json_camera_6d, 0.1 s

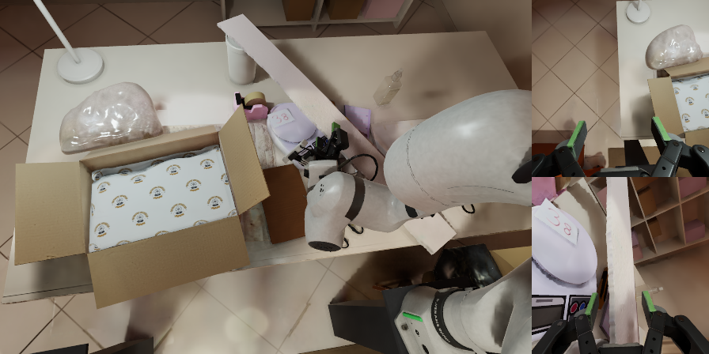R 173 -122 828, 14 -79 60, 49 -47 -74, 66. L -617 -5 381, -15 -11 98, 98 -12 14, 91. Camera 809, 8 -39 -92
{"right": {"position": [0.173, -0.122, 0.828], "rotation": [-0.859, -0.399, -0.320, 0.490, -0.466, -0.736], "gripper": 0.066}, "left": {"position": [-0.617, -0.005, 0.381], "rotation": [-0.105, -0.987, -0.124, 0.983, -0.122, 0.140], "gripper": 0.091}}

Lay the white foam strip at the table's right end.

{"right": {"position": [0.176, -0.127, 0.838], "rotation": [-0.855, -0.412, -0.315, 0.497, -0.479, -0.724], "gripper": 0.066}, "left": {"position": [-0.617, -0.005, 0.381], "rotation": [-0.105, -0.987, -0.124, 0.983, -0.122, 0.140], "gripper": 0.091}}
